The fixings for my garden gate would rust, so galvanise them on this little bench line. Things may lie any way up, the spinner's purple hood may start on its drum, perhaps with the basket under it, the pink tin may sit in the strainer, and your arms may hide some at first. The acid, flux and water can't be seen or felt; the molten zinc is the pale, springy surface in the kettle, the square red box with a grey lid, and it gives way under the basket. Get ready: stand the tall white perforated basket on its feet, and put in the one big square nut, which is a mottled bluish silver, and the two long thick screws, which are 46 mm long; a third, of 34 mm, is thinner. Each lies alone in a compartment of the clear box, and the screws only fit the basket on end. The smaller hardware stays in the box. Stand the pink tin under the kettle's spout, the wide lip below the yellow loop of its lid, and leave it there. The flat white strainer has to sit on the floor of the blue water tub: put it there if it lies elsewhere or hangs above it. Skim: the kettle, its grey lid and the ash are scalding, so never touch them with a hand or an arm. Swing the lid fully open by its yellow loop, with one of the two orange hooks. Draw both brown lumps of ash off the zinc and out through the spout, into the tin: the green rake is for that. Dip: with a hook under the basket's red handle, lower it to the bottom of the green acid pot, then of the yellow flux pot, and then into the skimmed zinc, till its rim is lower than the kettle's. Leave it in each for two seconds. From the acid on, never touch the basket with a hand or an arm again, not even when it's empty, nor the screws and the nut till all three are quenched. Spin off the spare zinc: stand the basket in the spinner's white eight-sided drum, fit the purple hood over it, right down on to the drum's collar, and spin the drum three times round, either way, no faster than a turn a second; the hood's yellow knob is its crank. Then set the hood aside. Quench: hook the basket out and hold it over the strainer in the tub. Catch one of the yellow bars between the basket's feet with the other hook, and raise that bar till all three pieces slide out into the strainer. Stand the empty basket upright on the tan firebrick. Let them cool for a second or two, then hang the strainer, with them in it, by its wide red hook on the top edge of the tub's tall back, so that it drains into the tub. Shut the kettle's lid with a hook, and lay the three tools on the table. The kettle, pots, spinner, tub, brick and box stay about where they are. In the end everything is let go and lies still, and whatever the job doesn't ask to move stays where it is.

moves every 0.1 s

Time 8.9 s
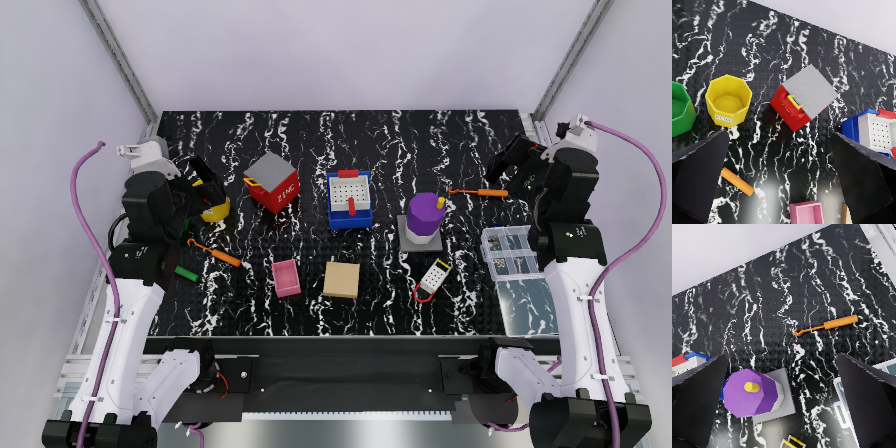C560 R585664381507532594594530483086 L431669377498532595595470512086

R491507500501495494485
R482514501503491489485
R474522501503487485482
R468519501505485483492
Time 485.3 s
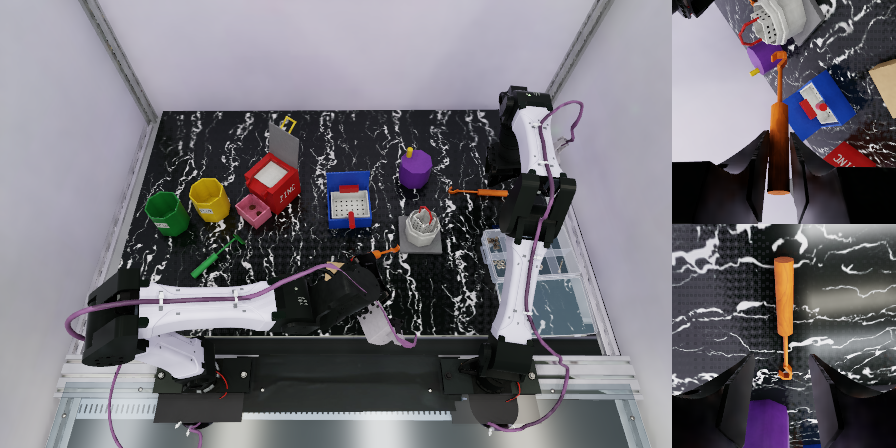C560 R598722417522598499491501400040 L517693344558558557444579475016

R498504499
R498504499
R498504499
R498504499
R498503499
R499503499
hold
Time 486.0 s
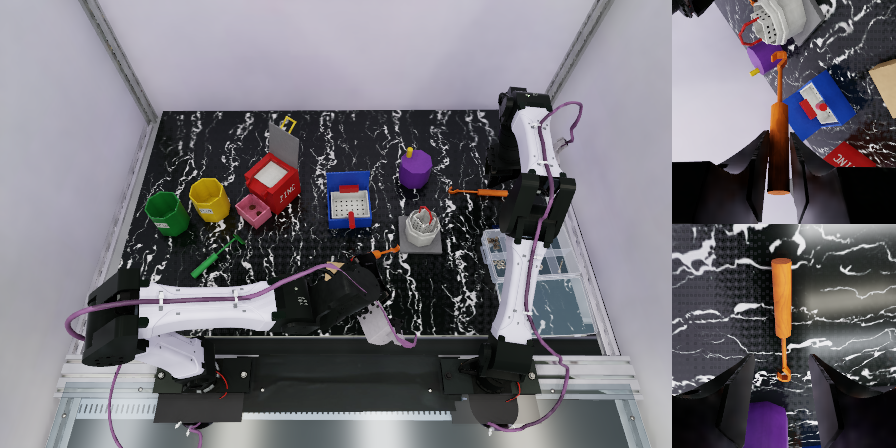C560 R598723416522598498491500400040 L517693344558558557444579475016

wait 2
R500499502
R500499502
R500499502
R499499502
R500499502
R500499502
R507509506504500500500
R512517510506500499500
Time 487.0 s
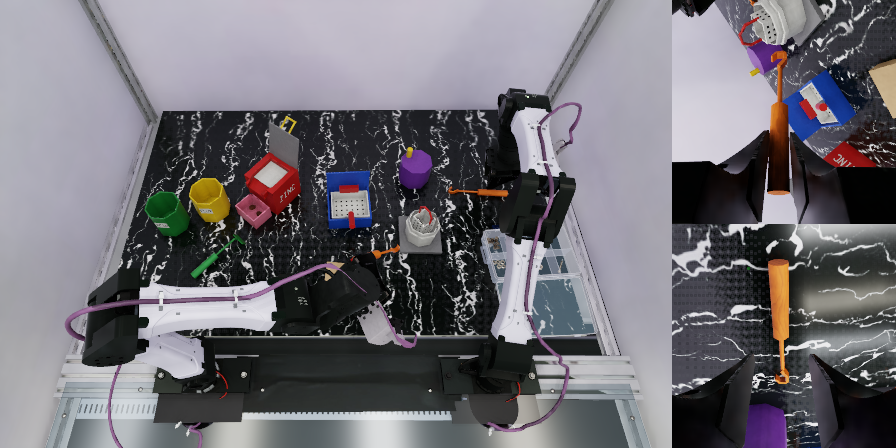C560 R598726416521598497490499400040 L517693344558558557444579475016

R514520510506499499500
R516511510507499499500
R515502509507499499500
R512500504505499499500
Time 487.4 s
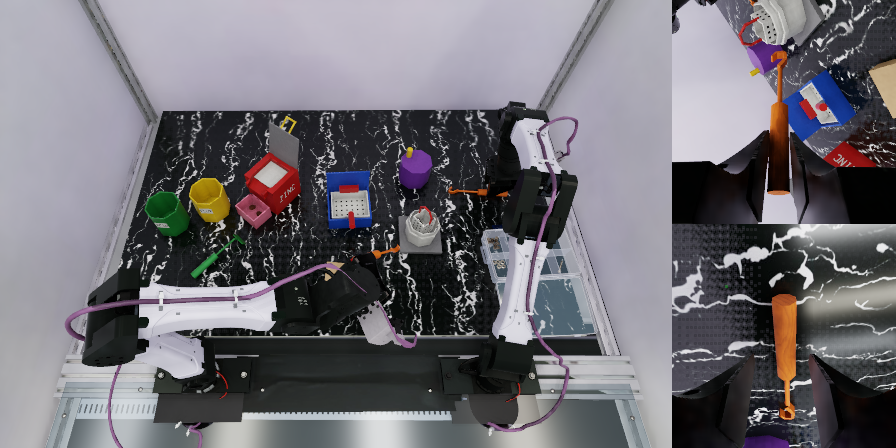C560 R602735416522598497489500401040 L517693344558558557444579475016

R509497502504499499500
R507495500503499499500
R507493500503499499500
R507493499502499500500
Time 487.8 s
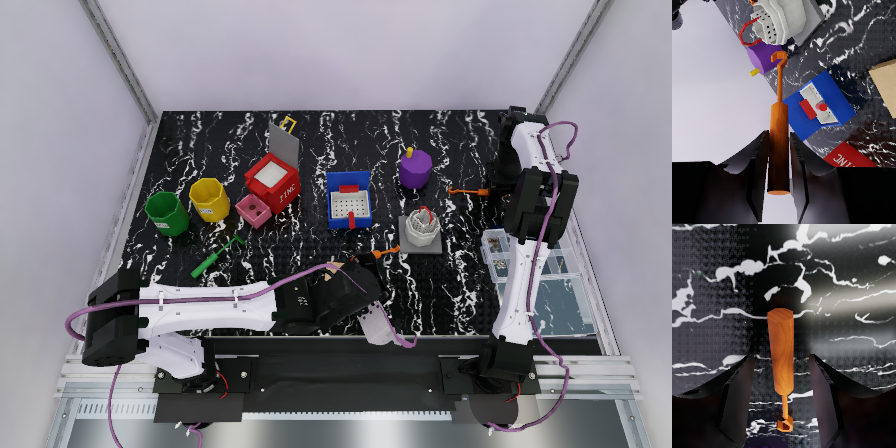C560 R603737416521598497490499401040 L517693344558558557444579475016

R508495497
R508497496
R508496497
R507496498
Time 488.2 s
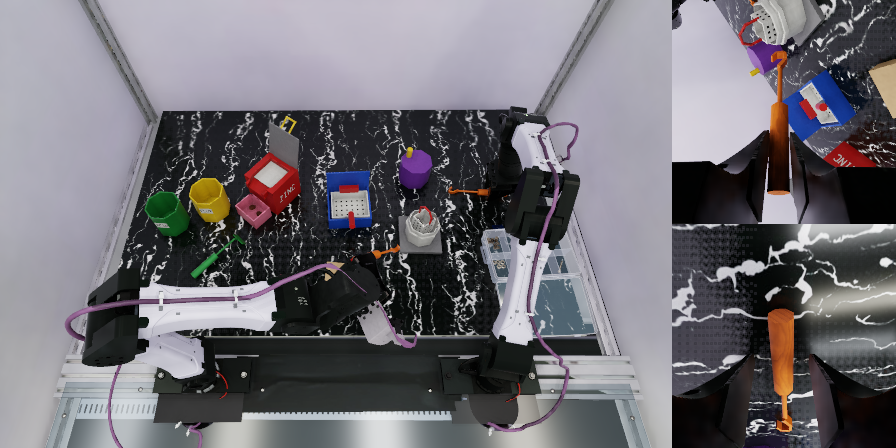C560 R603737416521598498490500400040 L517693344558558557444579475016

R507496498
R507496498
R507496498
R507496498
R506496498
R504496498
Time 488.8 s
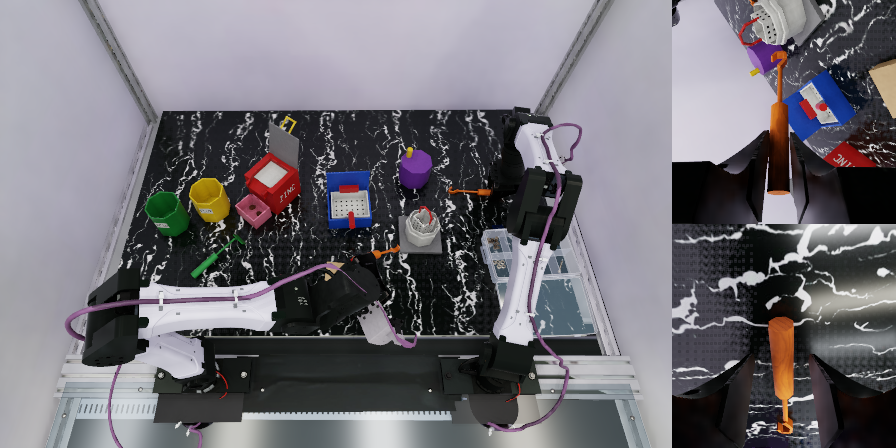C560 R604737415521598498490500401040 L517693344558558557444579475016

R501496498
R500496499
R501496500
R501496500
